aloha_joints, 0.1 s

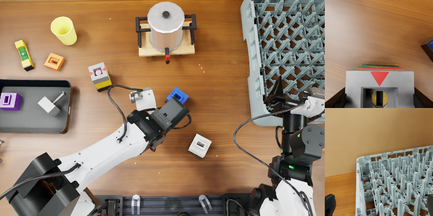R joints -17 48 10 36 -4 4, 307 -329 225, 98 -21 -4, -22 -97 -9, 93. L joints -46 90 55 -41 -26 -60, 258 71 92, 45 13 -88, 27 -96 0, 52. Camera 33 24 898, 30 0 -95, -1 -100 -1
[-0.809, 1.570, 0.953, -0.724, -0.450, -1.052, 0.56, -0.305, 0.833, 0.182, 0.624, -0.071, 0.072, 1.00]

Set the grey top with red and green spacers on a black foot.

[-0.801, 1.573, 0.980, -0.719, -0.474, -1.036, 0.45, -0.305, 0.833, 0.182, 0.624, -0.071, 0.072, 1.00]
